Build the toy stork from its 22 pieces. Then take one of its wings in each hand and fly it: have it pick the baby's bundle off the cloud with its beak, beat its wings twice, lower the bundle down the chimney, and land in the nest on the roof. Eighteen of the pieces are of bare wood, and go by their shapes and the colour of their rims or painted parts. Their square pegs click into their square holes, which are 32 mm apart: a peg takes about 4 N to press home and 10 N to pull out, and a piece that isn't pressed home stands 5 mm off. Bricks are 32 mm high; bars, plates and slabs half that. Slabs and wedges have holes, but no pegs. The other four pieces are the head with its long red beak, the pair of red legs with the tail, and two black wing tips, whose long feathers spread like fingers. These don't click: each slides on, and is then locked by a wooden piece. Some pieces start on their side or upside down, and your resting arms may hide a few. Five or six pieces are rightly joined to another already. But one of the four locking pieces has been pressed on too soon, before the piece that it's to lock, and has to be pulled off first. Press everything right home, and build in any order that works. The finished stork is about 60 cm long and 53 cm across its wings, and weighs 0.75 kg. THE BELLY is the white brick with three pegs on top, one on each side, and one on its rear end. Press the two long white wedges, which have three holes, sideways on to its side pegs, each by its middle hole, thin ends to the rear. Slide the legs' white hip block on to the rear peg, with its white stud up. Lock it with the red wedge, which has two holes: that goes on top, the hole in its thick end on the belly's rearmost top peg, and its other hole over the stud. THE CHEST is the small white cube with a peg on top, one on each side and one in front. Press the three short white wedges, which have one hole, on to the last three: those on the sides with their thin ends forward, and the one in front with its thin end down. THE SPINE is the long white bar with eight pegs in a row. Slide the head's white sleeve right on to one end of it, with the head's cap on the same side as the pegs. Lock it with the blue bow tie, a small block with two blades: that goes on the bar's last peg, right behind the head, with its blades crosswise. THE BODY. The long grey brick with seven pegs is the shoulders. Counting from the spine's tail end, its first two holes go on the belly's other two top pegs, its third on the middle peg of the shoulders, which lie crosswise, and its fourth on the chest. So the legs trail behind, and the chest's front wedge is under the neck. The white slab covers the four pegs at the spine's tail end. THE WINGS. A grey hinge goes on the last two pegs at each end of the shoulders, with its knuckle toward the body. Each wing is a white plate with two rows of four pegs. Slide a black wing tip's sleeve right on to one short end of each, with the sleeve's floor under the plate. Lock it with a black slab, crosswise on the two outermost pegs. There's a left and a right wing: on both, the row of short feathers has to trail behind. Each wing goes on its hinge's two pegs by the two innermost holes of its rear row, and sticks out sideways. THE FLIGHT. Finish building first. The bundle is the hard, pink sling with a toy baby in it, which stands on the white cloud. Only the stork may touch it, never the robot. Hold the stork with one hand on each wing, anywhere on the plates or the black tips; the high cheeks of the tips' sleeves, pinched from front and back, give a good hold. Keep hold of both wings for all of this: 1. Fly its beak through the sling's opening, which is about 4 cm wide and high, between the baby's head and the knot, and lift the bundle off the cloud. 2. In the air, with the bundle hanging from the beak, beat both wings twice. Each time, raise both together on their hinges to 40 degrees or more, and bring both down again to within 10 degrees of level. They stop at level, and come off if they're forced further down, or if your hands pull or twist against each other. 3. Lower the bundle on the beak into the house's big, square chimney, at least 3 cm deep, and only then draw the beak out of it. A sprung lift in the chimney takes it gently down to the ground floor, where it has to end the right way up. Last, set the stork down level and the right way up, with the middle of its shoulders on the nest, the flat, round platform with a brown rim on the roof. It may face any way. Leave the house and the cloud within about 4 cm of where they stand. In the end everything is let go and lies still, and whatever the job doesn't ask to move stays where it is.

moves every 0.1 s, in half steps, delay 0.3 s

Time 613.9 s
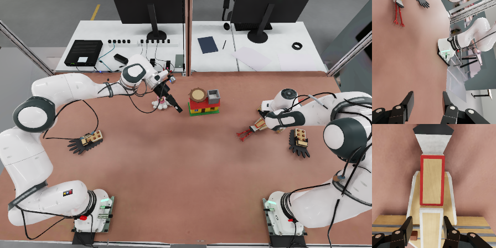C564 R640747384518598510447501585051e626600295 L492686364566546440511415448046e363627323

R500506500
hold
hold
hold
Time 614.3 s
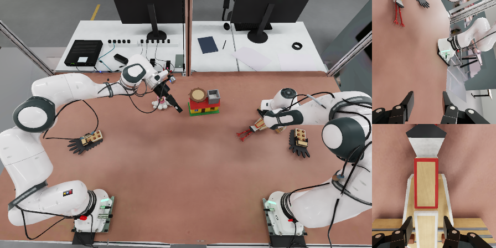C564 R639748385516598510449500586051e626600296 L492686364566546440511415448046e363627323

R500496498
R500496498
R500498498
R500496498
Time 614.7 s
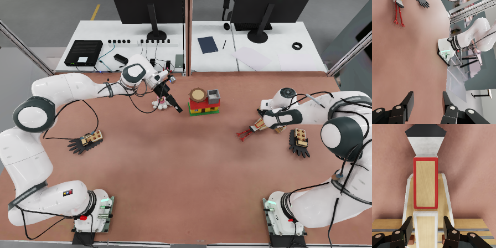C564 R639748385517598509449501586051e626601297 L492686364566546440511415448046e363627323

R500496498
R500496498
R500496498500498500460
R500498498500498500460
R500498498500500500460
R498496498500500502467
R498496498500500502468
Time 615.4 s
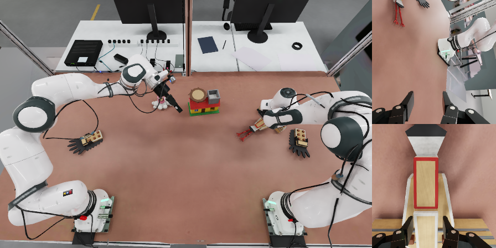C564 R639748385517598509449501586041e626601297 L492686364566546440511415448046e363627323

R498496498500500500468
R498498498500500500468
hold
hold
